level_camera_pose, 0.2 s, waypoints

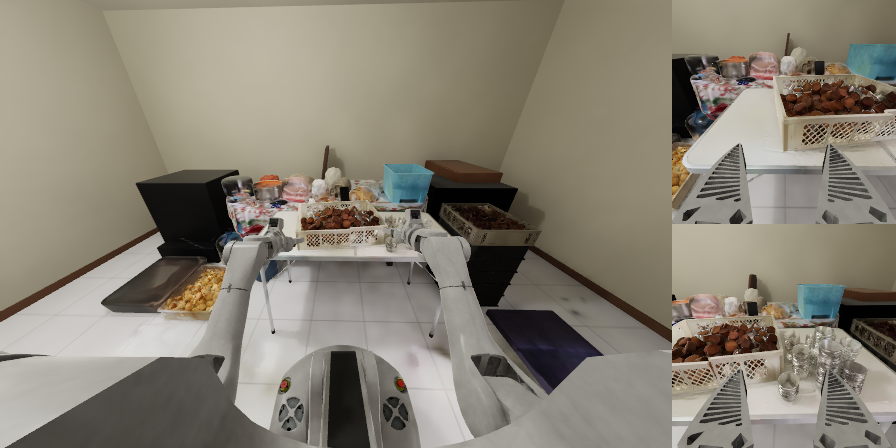R 276 409 741, 5 37 93, 100 0 -5, 119. L -215 455 734, 3 45 89, 100 -1 -3, 119. Base. Camera 601, 0 46 89, 100 1 0
R569602435505537593600500495119 L446614433503545589600499497119 B500500500

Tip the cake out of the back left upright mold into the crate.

R573599433507535594600500493119 L445613431504546589600499497119
